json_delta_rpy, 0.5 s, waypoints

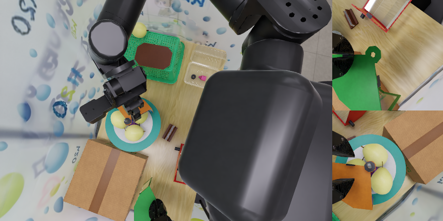R 305 -42 337, 9 18 -98, 76 -65 -4, 39. L 128 274 245, 19 -25 -95, 73 68 -3, 5. Camera 156 19 973, 4 -15 -99, -97 -25 0

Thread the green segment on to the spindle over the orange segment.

{"right": {"position": {"x": -77.0, "y": -109.2, "z": -70.8}, "rotation": {"roll": -1.2, "pitch": 8.7, "yaw": -27.0}, "grip": 0.38}, "left": {"position": {"x": 19.4, "y": -38.5, "z": 97.3}, "rotation": {"roll": -9.1, "pitch": -3.3, "yaw": -6.9}, "grip": 0.00}}
